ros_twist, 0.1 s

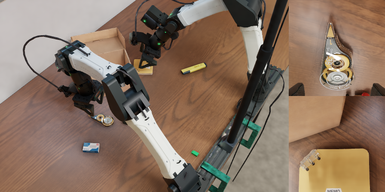R 450 -125 59, 44 30 -85, 58 -82 1, 90. L 425 177 64, -21 -5 -98, 24 -97 0, 57. Camera -117 601 956, 38 -50 -78, -80 -61 0

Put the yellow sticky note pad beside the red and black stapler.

right_twist: {linear: {x: 0.002, y: 0.000, z: -0.044}, angular: {x: -0.02, y: 0.02, z: -0.01}}
right_gripper: {position: 0.091}
left_twist: {linear: {x: -0.037, y: 0.002, z: -0.095}, angular: {x: 0.01, y: 0.04, z: 0.00}}
left_gripper: {position: 0.057}
